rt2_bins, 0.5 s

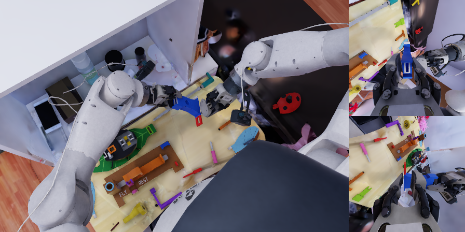R 313 -211 253, -4 76 -64, 44 59 68, 18. L 408 -162 264, -24 -69 -68, -17 -66 73, 26. Camera 131 39 1150, 25 -17 -95, -57 -82 0

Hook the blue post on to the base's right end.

0 128 128 128 128 128 128 217 129 129 128 128 127 129 255
